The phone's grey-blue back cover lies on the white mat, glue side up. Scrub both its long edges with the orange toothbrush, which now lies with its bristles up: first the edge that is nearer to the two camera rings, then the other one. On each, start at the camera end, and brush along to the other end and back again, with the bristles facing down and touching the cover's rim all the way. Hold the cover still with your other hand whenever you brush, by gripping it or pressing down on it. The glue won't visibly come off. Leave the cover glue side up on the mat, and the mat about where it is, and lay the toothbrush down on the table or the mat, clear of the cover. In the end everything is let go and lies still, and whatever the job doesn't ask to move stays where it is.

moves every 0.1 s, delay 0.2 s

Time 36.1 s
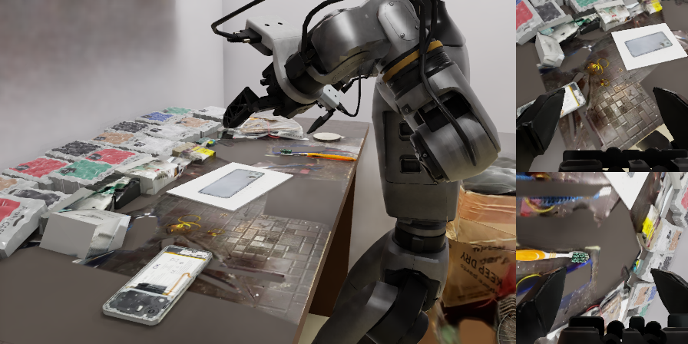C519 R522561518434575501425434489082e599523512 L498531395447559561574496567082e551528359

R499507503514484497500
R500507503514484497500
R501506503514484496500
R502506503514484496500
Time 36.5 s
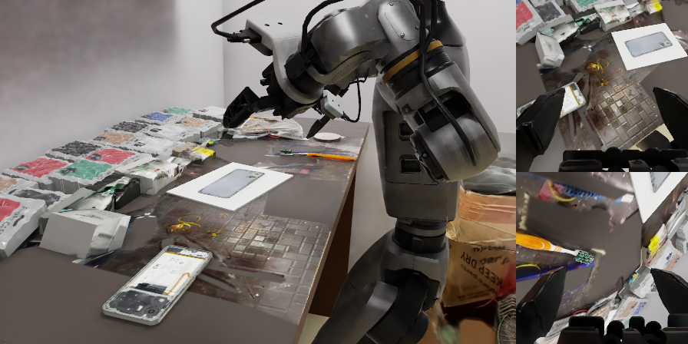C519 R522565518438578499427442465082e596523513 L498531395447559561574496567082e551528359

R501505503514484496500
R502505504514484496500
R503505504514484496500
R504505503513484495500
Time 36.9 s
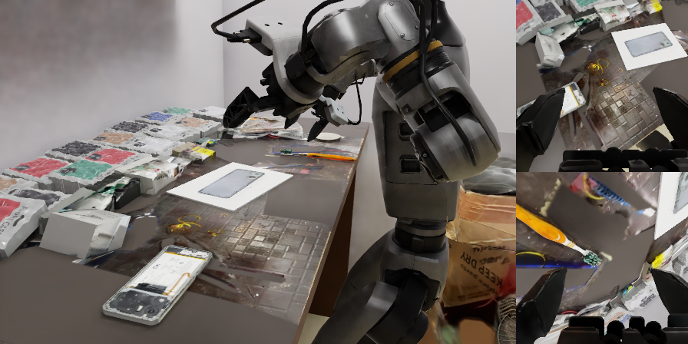C519 R524569518444583500432454442082e593523514 L498531395447559561574496567082e551528359

R504504503513484494500
R504503503512484493500
R505504503511485492500
R503502502508490495500
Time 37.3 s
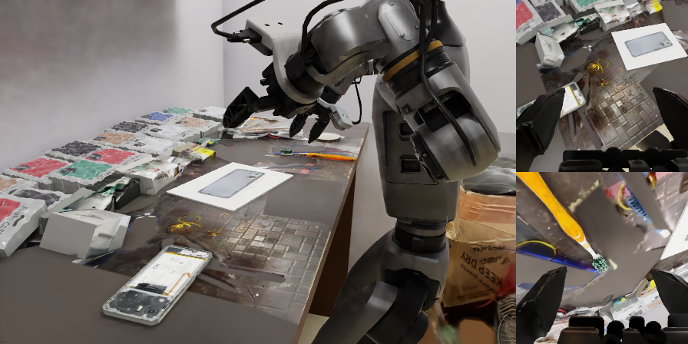C519 R526572519451587502442469424082e591522515 L498531395447559561574496567082e551528359

R503501502506491494500
R503500502506490493500
R502499502506491494500
R504501502505492493500
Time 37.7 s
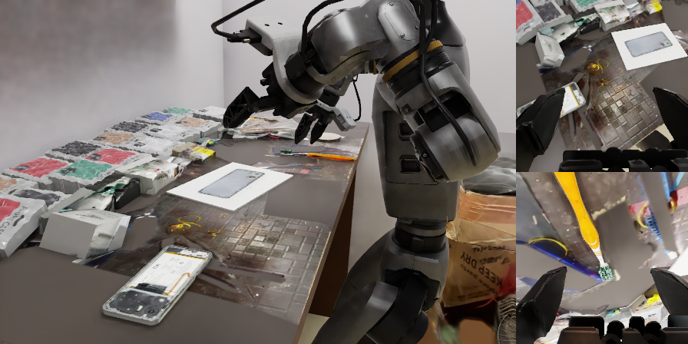C519 R528574519459591503451481415082e588522515 L498531395447559561574496567082e551528359

R503500502505492492500
R503499502504492492500
R502499502503495494500
R502498502502495494500
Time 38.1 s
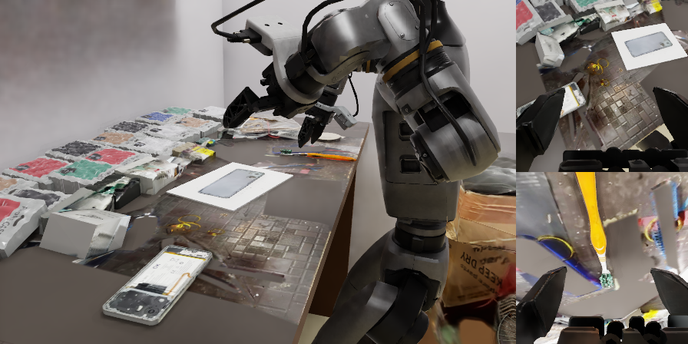C519 R530575519467594504458489410082e585522516 L498531395447559561574496567082e551528359

R501497501502494493500
R502497501502493491500
R502498500501495493500
R502498499500497496500
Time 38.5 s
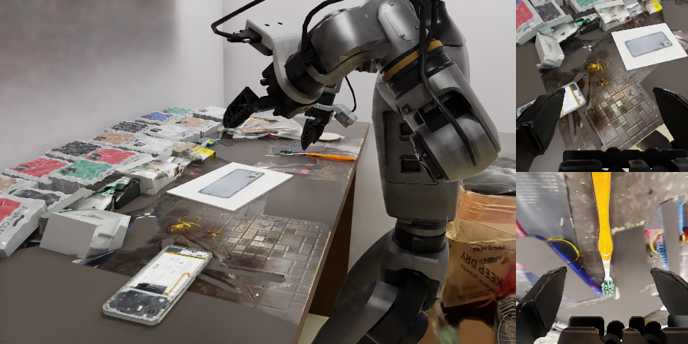C519 R532576520478597505465497407082e581522516 L498531395447559561574496567082e551528359

R502497498499498498500
R500495497500498499500
R499494497500498499500e497489501
R499494497499498499500e497488501
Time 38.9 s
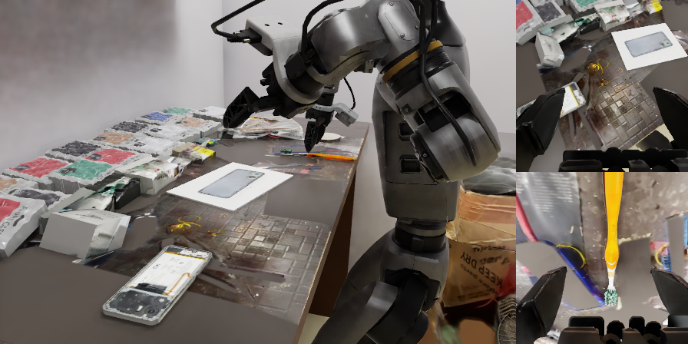C519 R534577520485599505467500406082e579522516 L498531395447559561574496567082e551528359

R501496497499498498500
R501498496498498499500
R498496498
R495494499
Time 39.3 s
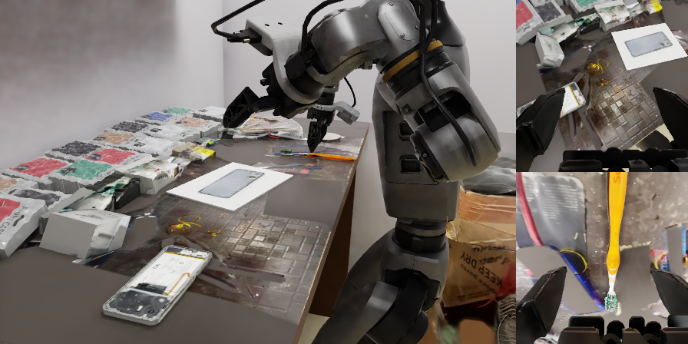C519 R536577519488599505469501405082e578520516 L498531395447559561574496567082e551528359

R495494500
R495494500
R494494500
R494495499
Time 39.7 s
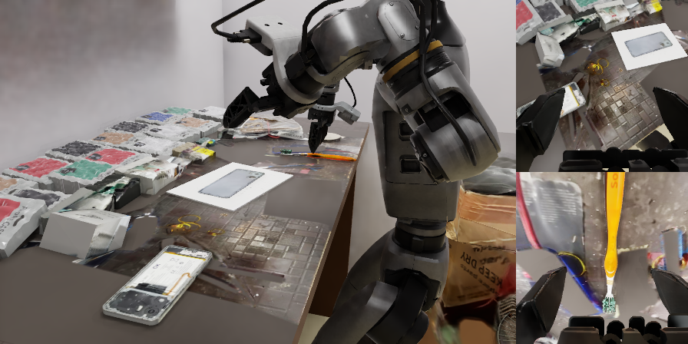C519 R536577519489599504469501405082e578520516 L498531395447559561574496567082e551528359

R495496499
R497498499
hold
hold
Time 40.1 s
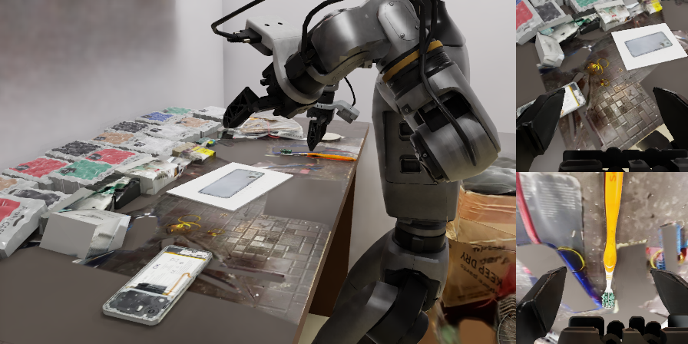C519 R535576519487599504469500405082e578519516 L498531395447559561574496567082e551528359

hold
R499502500500500498460
R499504500499500497460
R500506500499500495469
R502507502499500495487
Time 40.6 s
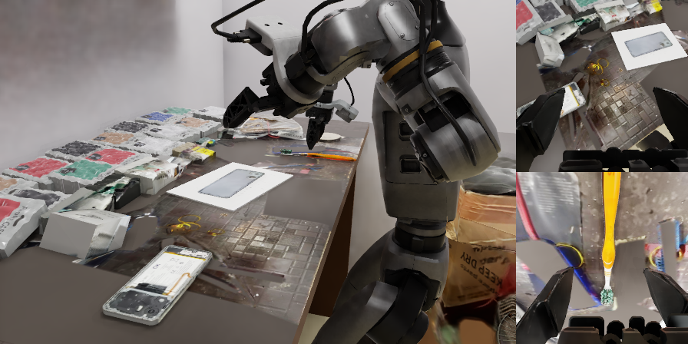C519 R534576519487599504470500405058e577519516 L498531395447559561574496567082e551528359

R502507502500500495500
R503506503500500495500e492495500
R502506503500500495500e491493499
R504508504500500494500
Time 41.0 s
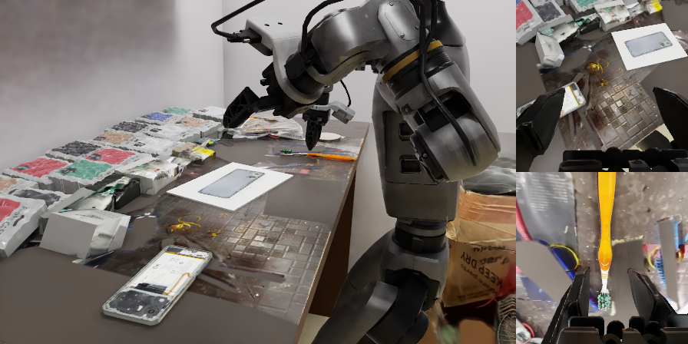C519 R533577518491600501470498405036e573520516 L498531395447559561574496567082e551528359

R505510504500501494500
R504509503500500494500
R503507503501500495500
R503506503501500495500
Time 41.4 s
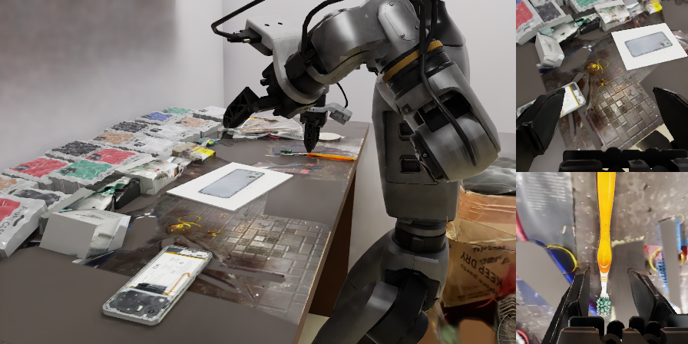C519 R533579518495600500470498405036e570519516 L498531395447559561574496567082e551528359

R503506504501500497500e494494499
R503507504e496493499
R504508505
R504509502
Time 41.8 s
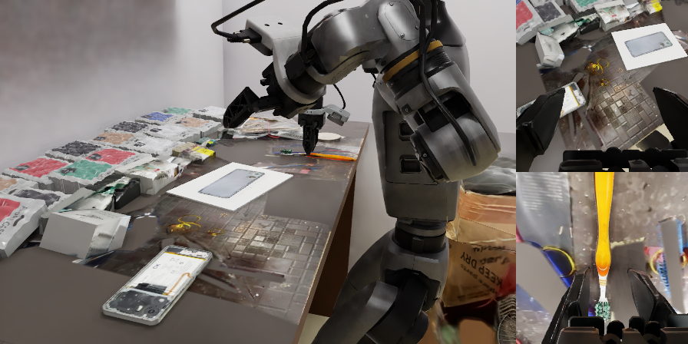C519 R532580518498600499469499405036e568519515 L498531395447559561574496567082e551528359

R502507503
R502507502
R504507503
R504507503
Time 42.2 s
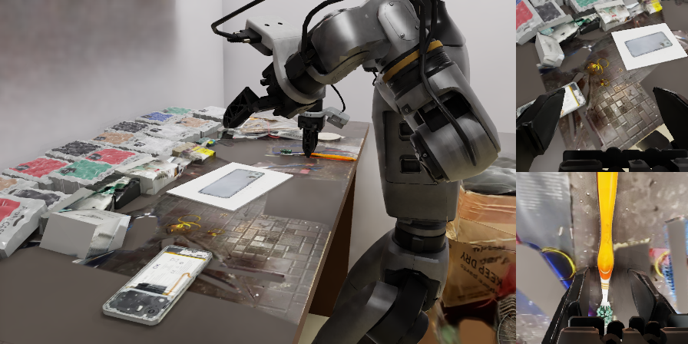C519 R532582518498600499470499405036e567519515 L498531395447559561574496567082e551528359

R503506503e497496499
R503504502e497496499
R504504502
R505503501
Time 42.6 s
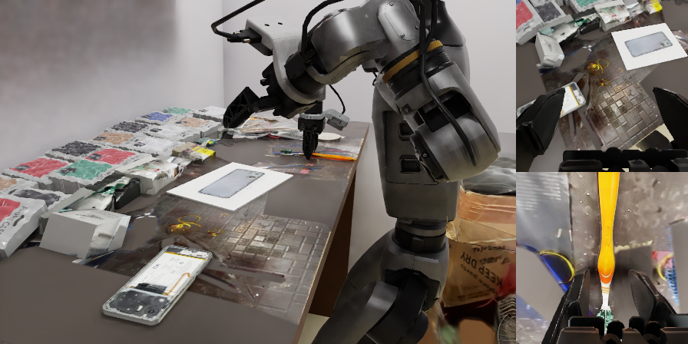C519 R532583519498600500470500405036e567519515 L498531395447559561574496567082e551528359

R505503501
R500500500500500500500
hold
hold
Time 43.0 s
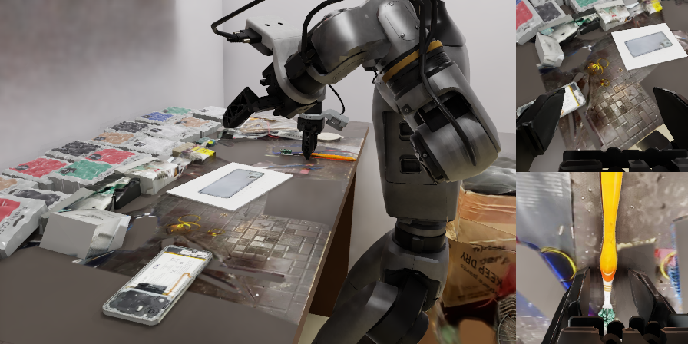C519 R532583519498600500470499405036e567518515 L498531395447559561574496567082e551528359

hold
R504500499500500499464
R509500499500500497464
R507500497499500498479
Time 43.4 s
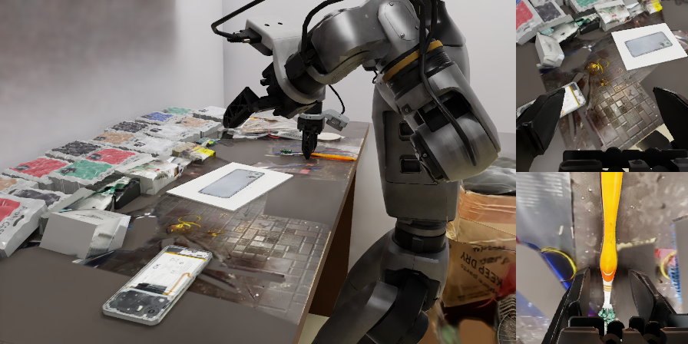C519 R532583519498600501470500405022e567518515 L498531395447559561574496567082e551528359

R504500498499500498486
R503500499499499499486
R502500499500499499486
R502497499 L498503505501501500500
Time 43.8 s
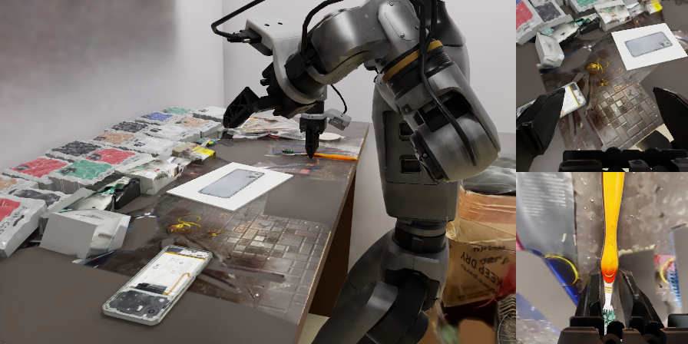C519 R533583519499600500469500405015e568517515 L498531395447559561574496567082e551528359

R501494500 L497507509502503500500
R500491499 L497510513503504500500e504501500
R498491499 L497510512502504500500e507498499
R497491498498502503490 L497508514503505501500
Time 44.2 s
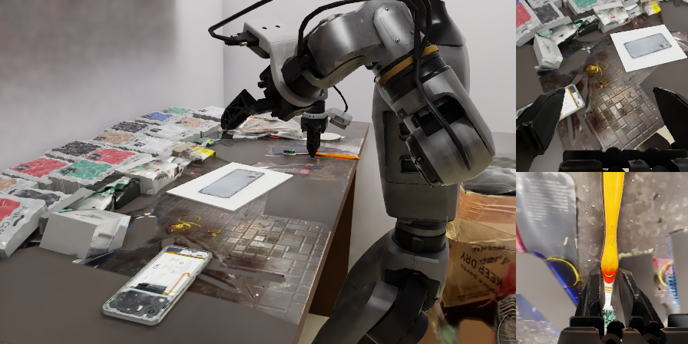C519 R534582519501600500470501405015e568517515 L497533396448558562575496566082e551529359

R496490498496504506490 L496506514503505502500
R495489497495505508490e510488501 L496508515503505501500
R494490496495504508490e508489501 L497508513502504500500
R494492494495504507490 L497508513503504500500
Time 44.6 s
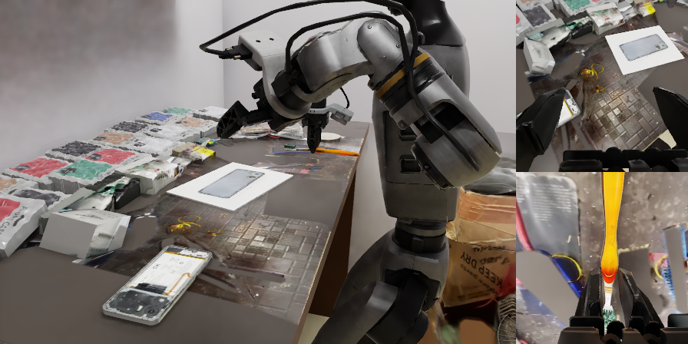C519 R534579519498600498467498406015e570515516 L496536400450556566578494563082e552530359

R495493493494505508490 L497509514503505500500
R493491493494506509490 L497509515503505501500
R493492494495504508490 L498507512502504501500
R491491493494504509490 L497507512502504501500
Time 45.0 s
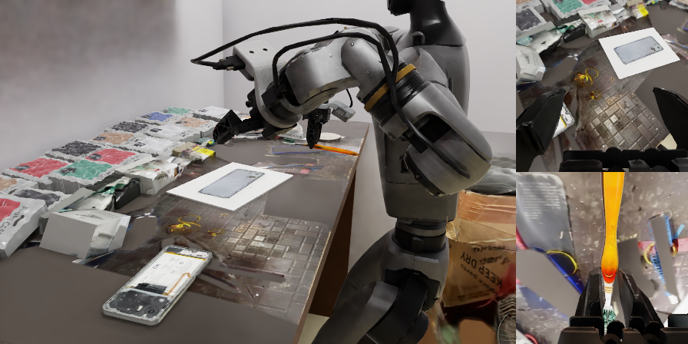C519 R534576517489599493461489408015e574512516 L494539406454553571581492558082e550532360

R491491493494505510490 L496508513502504501500
R490489492494506511490 L495509513502504502500
R490491493495505509490 L496507510502503502500
R489491492494505508490 L496506510502503502500
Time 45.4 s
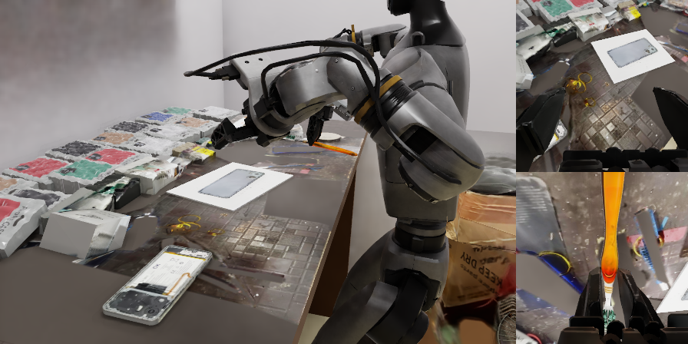C519 R532574516480597488458481411015e577511516 L494542409457551575583491554082e549534360

R488490491494505509490 L496506512502504502500e496501501
R488489490493506511490 L495507513503505502500
R490491492495505509490 L496505510502503501500
R489491491495505509490 L496506510502503501500
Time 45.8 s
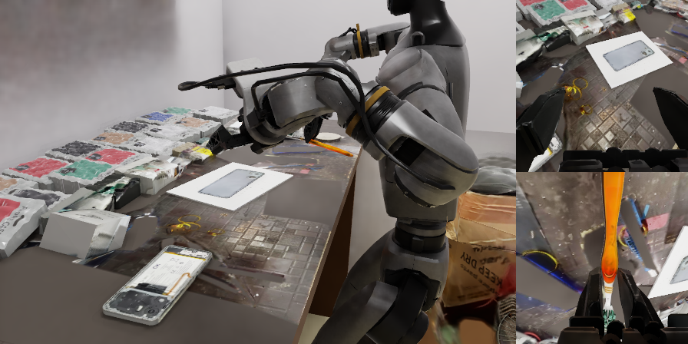C519 R530572513469594484454470416015e581510516 L492545414461548578586490550082e547535361

R487490490494506510490 L497506512502504502500
R486489489493507511490 L496507514502505503500
R484488488493506512490 L496507514502505502500
R484488487493506512490 L495507514503505502500
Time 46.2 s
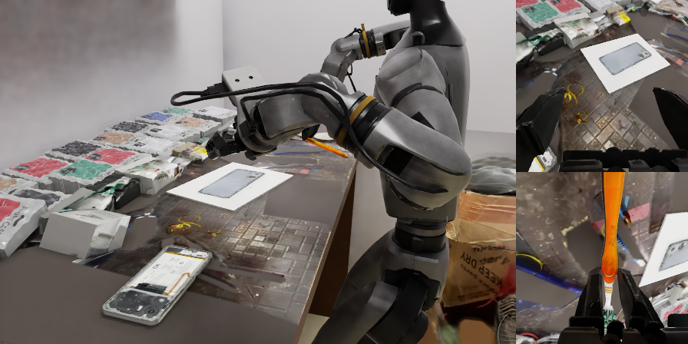C519 R528570511461590481452463421015e583509516 L491547417463546581588488546082e546536361

R484489487493507512490 L496507514503505502500
R487491490495505509490 L497504510502504502500
R487491490496505509490 L498504510501504502500
R486491490495505509490 L497504510502504502500
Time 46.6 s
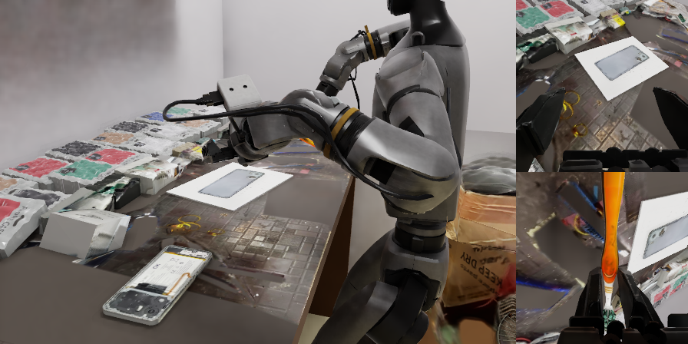C519 R524568506450583478451451428015e586509515 L490550421467542584590488542082e543538362

R486490488494506510490 L497504512502505502500
R487491490495505509490 L498503510502504502500
R487491489495505508490 L499503510502504502500
R486492489495505509490 L499502511502504502500
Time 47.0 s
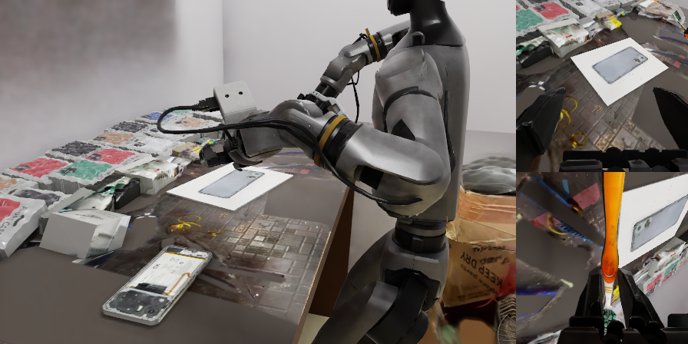C519 R520566502440577477452442434015e587509515 L488552425470540587592487537082e541540364

R485491488495505509490 L498502512503504502500
R487492489496504508490 L499502510502504502500
R487492489496504508490 L499502509502504502500
R487493488495505508490 L499501509502504502500
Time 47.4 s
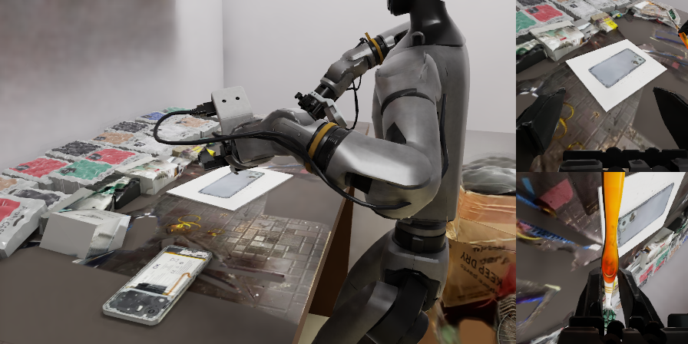C519 R516565499434571477453436439015e587509515 L488554428473538589593487534082e539541365

R485493487495505509490 L498501511503504502500
R487493489496504508490 L499500509502504502500
R488493490496504507490 L499500509502504503500
R488493489496504507490 L499500509502504503500
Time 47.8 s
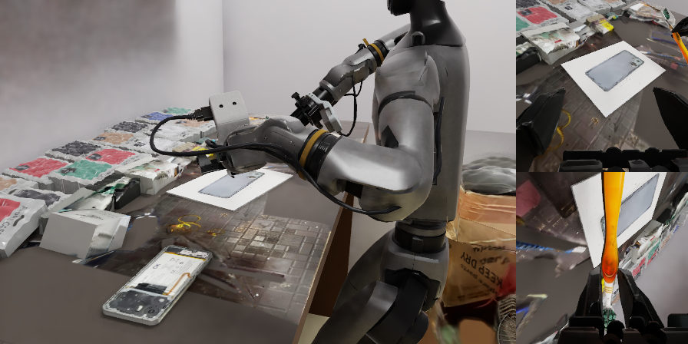C519 R512564495427564477455429445015e586511515 L487556430476535590594486530082e537543366

R486493487496505508490 L499500510502504503500
R488493490497504507490 L500500508502504502500
R488493491497504507490 L500499508502504502500
R488493490497503507490e496517501 L499498509502504502500
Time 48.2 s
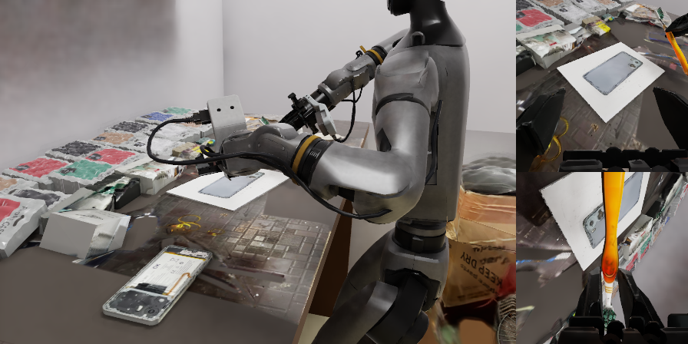C519 R508563491421557478457423452015e584515516 L487557433479533592596487526082e535545368

R487493488497504508490e494520500 L499498510503504503500
R487491490499503508490 L499499509503503503500
R485488491500503509490 L500499508502503502500
R487491490499503508490 L500498508502504503500
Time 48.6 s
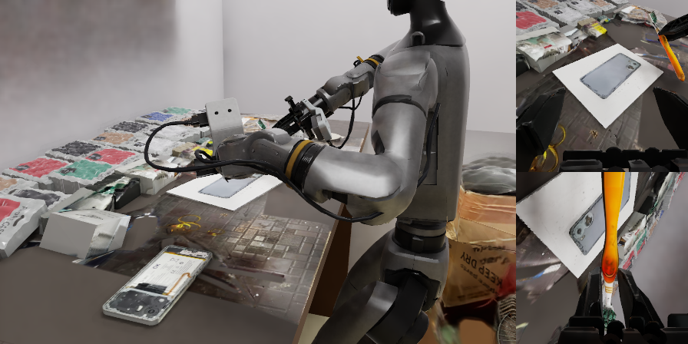C519 R505562487417552479460419458015e582521516 L486558436482531593596486523082e533546370

R487492488498504508490 L500498509502504503500
R490494491498503507490 L499497508502503503500
R490495491498503506490 L499497508502503502500
R489495490499503507490 L500497508502504502500
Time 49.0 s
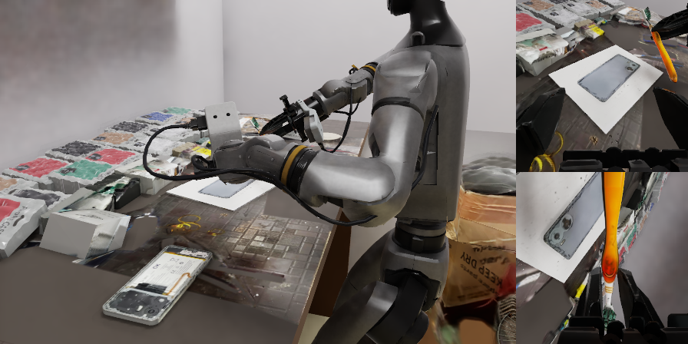C519 R501561483413546481463415462015e579525516 L486559437484529594597486521082e532547371

R488494488498503507490 L500497509503504503500
R489494492499503507490 L500497508502504503500
R489494493499504507490 L500496508502504503500
R488494491499504507490 L500496508502504503500
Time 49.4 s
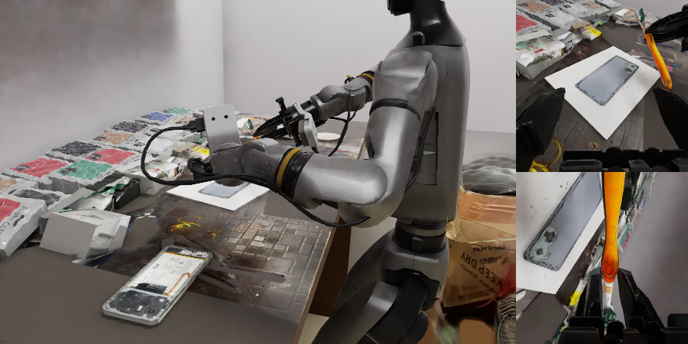C519 R497561479410540483467411467015e575532514 L486560440487527595598486517082e531548373

R488494489498504507490 L500497508503504503500
R490494493499503506490 L500496507503503503500
R489493492499503507490 L499496507502502503500
R488493491499503507490 L500495508502502503500
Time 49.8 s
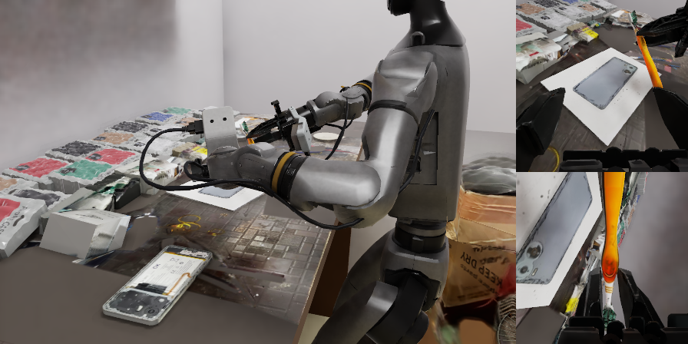C519 R494561475408536485470409471015e571537511 L485561441489526596598486515082e530549374

R487492488498503508490 L500495509501502502500
R489492492499503508490 L500495508501502502500
R489492492499503508490 L499496507501502502500
R488491491499503508490 L499497507
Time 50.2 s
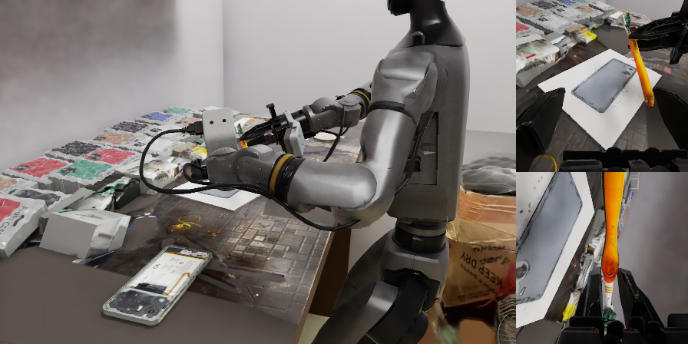C519 R490561471405530488473407476015e567542507 L485561443491525596598487513082e529550376

R488491490499503507490 L499496507501501503500
R489490491499503507490 L500495507501501503500
R493491495500502506490 L500494506501501503500
R494492495500501505490 L500493506501501503500
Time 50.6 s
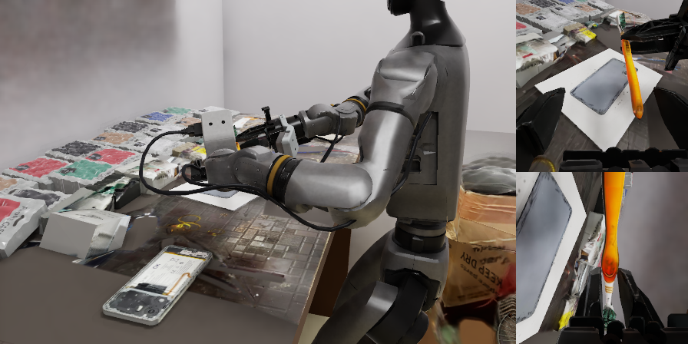C519 R487561468404525491477405479015e563545504 L485563444491525596598486512082e528551377

R493491493500500504490 L500493506501501503500
R492491491500500504490 L500493507502501503500
R493492493501500504490 L500494507502502502500
R494492494501500504490 L500494506501502502500
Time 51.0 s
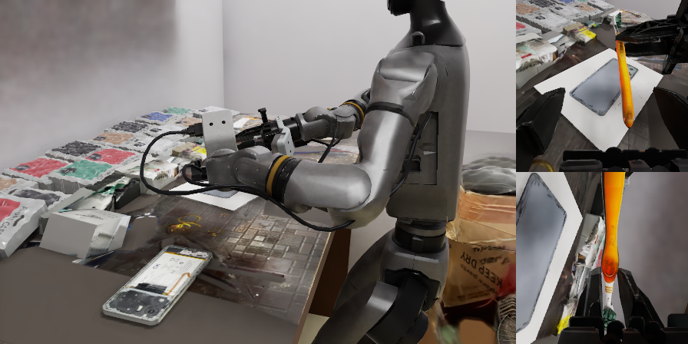C519 R485561466403524492478405480015e561546501 L485563445491525596598486513082e528551377

R494491494500499504490 L499494505501501503500
R494491493500499503490 L500494505501501503500
R494491493500499503490 L500493505501501503500
R495491494500500503490 L500493507501501503500
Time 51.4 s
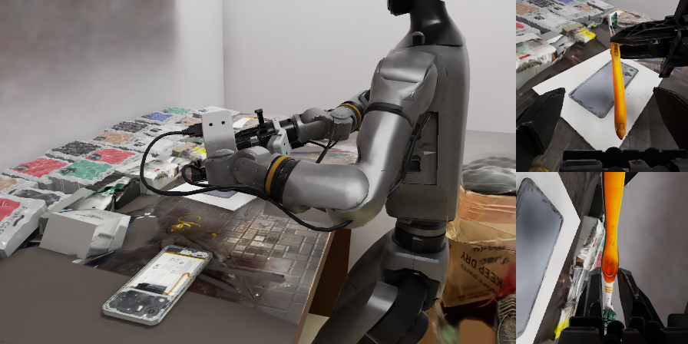C519 R483561465403524492478405479015e559547500 L485563446491525596598486512082e528551378

R497493497 L500493508501501503500
R498492497500500503490 L500494509501502503500
R498491496500499503490 L500494509501502502500
R497491496500499504490 L500495509
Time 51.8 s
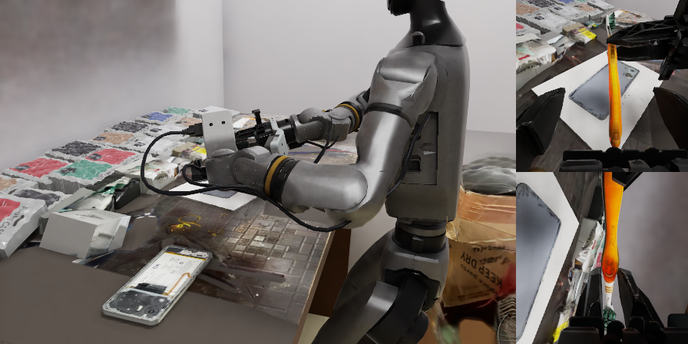C519 R482561464403524492478405479015e558547499 L485563447491525596598487512082e527552379

R497491495500499504490 L500495508
R497491495500499504490 L500495508
R497491495500499504490 L499495508501501503500
R497491496500499504490 L499495508501501503500
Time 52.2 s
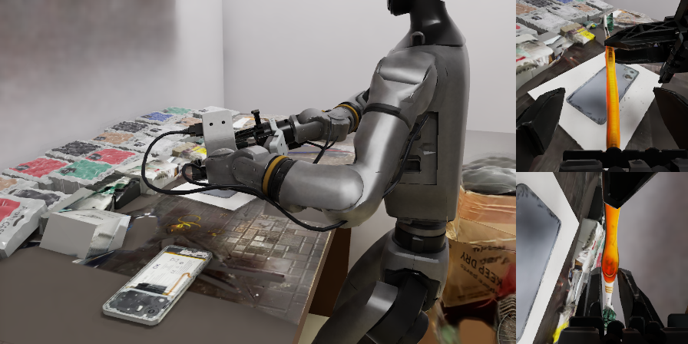C519 R482561463403524492478405479015e558547499 L485564449492525597598486512082e527552380

R498491496500499504490 L499494507501501503500
R498490496500499503490 L500493505501501503500
R498490496500499503490 L500493504502501503500
R499491496500499503490e501503498 L500492504502501502500
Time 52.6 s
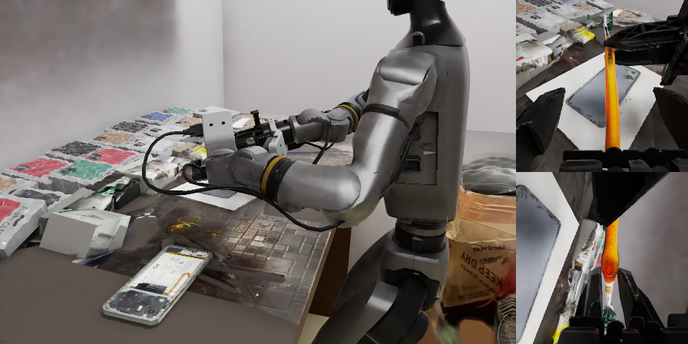C519 R482561463403524493478405479015e557547498 L485564450492525596598486512082e526553381

R499492497500499503490e502504498 L500492504502501502500
R499494499 L500493503
R499496500 L501494503
L500495502
